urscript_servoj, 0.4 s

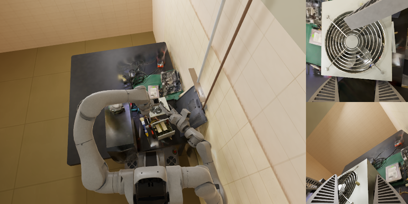R joints -110 -24 10 -134 71 -35 -5, 534 -124 350, 85 49 -21, 25 -72 -65, 79. L joints -38 15 122 -101 -103 59 0, 510 12 331, 26 -3 -96, -94 -21 -25, 79. Camera -123 -19 1537, 51 -2 -86, -6 -100 -2
servoj([-1.9252, -0.4119, 0.1738, -2.3308, 1.2374, -0.6126, -0.0887]) # right
rq_move(87) # right
servoj([-0.6640, 0.2536, 2.1362, -1.7617, -1.8063, 1.0225, 0.0028]) # left
rq_move(88) # left

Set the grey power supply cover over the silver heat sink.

servoj([-1.8836, -0.4032, 0.1632, -2.3766, 1.2864, -0.6522, -0.1558]) # right
rq_move(90) # right
servoj([-0.7107, 0.2901, 2.1298, -1.7719, -1.7313, 1.0252, -0.0945]) # left
rq_move(85) # left
